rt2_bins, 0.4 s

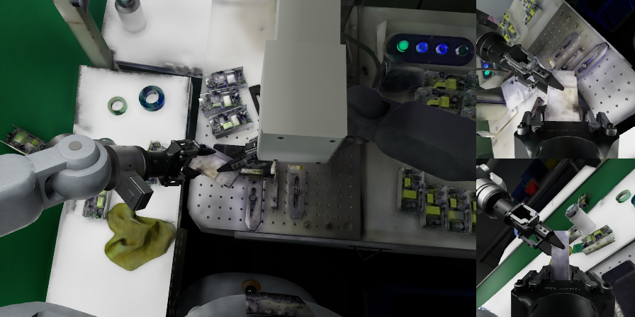R 353 98 131, -33 87 -36, 69 -4 -72, 29. L 357 131 136, 32 -61 -73, -64 43 -64, 51. Camera 95 44 973, 31 3 -95, 8 -100 0

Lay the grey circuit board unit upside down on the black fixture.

0 128 128 128 127 129 127 109 128 128 128 128 128 128 164
